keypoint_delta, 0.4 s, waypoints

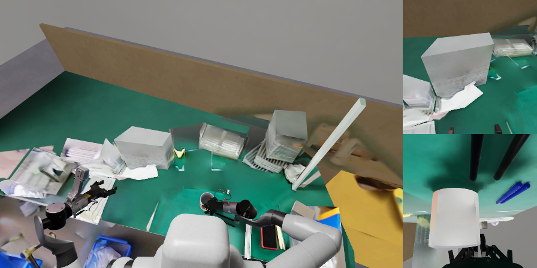R 29 1131 413, -76 59 28, -35 -1 -94, 4. L -424 933 431, 34 58 74, 92 -3 -40, 71. Camera 1217, 1 78 62, 100 -1 0

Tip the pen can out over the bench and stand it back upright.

R500508498497500494501501502
